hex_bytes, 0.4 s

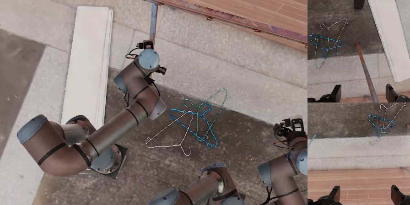R 529 1470 135, 16 89 43, -93 -1 37, 88. L -13 1657 430, 2 99 16, -91 -5 42, 78. Camera 2508, 0 99 16, 100 0 0

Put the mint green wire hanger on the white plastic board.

80080080080080080000079F47CCE378E94D871335
